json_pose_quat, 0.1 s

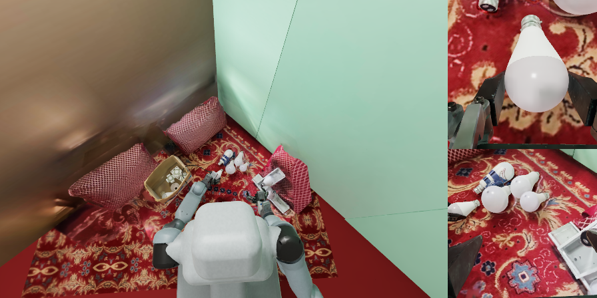R 294 -207 224, 79 14 -60, 17 -99 -2, 101. L 454 39 24, 49 -41 -77, -64 -77 0, 54. Camera 42 2 1484, 40 -2 -91, -6 -100 -1
{"right": {"position": [0.294, -0.207, 0.224], "rotation": [0.046, -0.890, -0.070, -0.447], "gripper": 0.101}, "left": {"position": [0.454, 0.039, 0.024], "rotation": [0.116, 0.885, -0.319, 0.319], "gripper": 0.054}}

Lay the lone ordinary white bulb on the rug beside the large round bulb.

{"left": {"position": [0.455, 0.039, 0.024], "rotation": [0.115, 0.884, -0.319, 0.320], "gripper": 0.020}}
